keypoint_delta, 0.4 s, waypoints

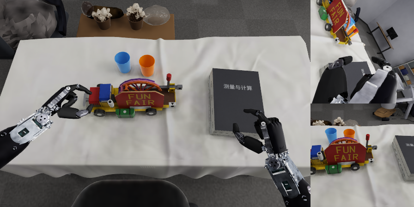R 253 574 214, -60 22 77, 39 -76 52, 43, tips 28 8 145, 17 73 142, 2 26 75, -14 30 76, -32 34 79. L -207 600 288, 90 35 26, -20 -19 96, 33, tips -16 21 141, -5 77 137, 6 33 70, 22 35 69, 39 39 69. Camera 772, 0 91 42, 100 0 0

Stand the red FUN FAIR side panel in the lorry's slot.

R500500500498506497503495504t500501500i500500500m500500500 L478514482498476521509485499t500499500i500501500
